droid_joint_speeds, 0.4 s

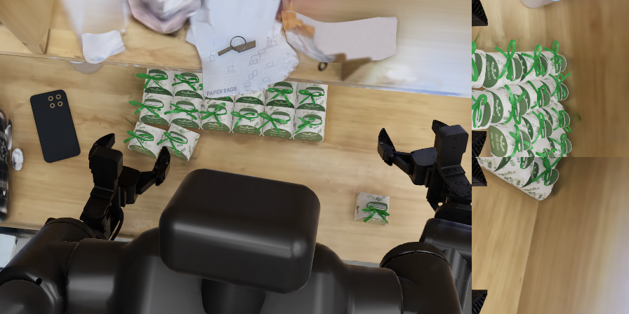R joints 33 -14 -22 -129 -7 40 30, 364 -335 162, 76 22 -61, 27 -96 -1, 105. L joints 57 11 4 -143 8 26 -2, 269 229 172, 81 -13 -58, -15 -99 1, 105. Camera 44 1 1267, 19 2 -98, 10 -99 0

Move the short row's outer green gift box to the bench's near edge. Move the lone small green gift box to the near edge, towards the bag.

[0.15, -0.31, -0.09, 0.10, -0.10, -0.21, 0.31, 0.07, -0.03, 0.14, 0.03, -0.05, 0.15, 0.18, 0.11, 0.08]
